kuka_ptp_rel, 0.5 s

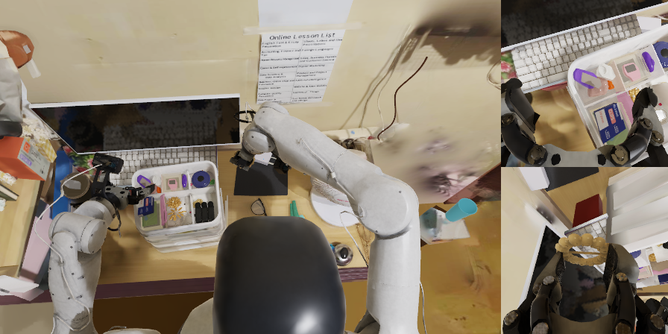R joints -145 86 145 -65 -149 14 -58, 522 26 296, 17 23 -96, -90 43 -5, 50. L joints 82 -51 -110 -126 35 -2 -75, 450 340 308, 76 -23 -61, -26 -96 3, 120. Camera 44 21 1249, 42 -2 -91, -3 -100 0

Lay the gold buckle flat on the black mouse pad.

R: PTP_REL {A1 1.35, A2 -5.44, A3 -2.37, A4 -4.82, A5 3.04, A6 -12.72, A7 0.79}
R: GRIP(9.0)
